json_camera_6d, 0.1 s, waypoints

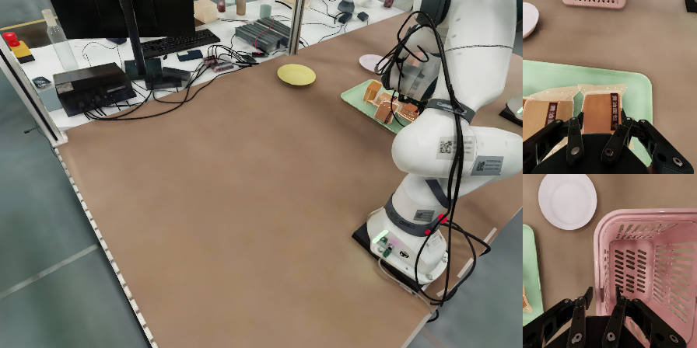R 863 -552 1395, -7 66 75, 77 -44 46, 51. L 644 -268 1268, 21 38 90, 74 55 -40, 68. Camera 766, 8 -65 -76
{"right": {"position": [0.863, -0.552, 1.395], "rotation": [-0.631, -0.612, 0.476, 0.773, -0.441, 0.456], "gripper": 0.051}, "left": {"position": [0.644, -0.268, 1.268], "rotation": [0.642, -0.749, 0.166, 0.739, 0.545, -0.396], "gripper": 0.068}}

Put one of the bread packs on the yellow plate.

{"right": {"position": [0.860, -0.556, 1.393], "rotation": [-0.636, -0.614, 0.468, 0.767, -0.436, 0.470], "gripper": 0.050}, "left": {"position": [0.644, -0.268, 1.268], "rotation": [0.637, -0.751, 0.174, 0.743, 0.538, -0.399], "gripper": 0.067}}
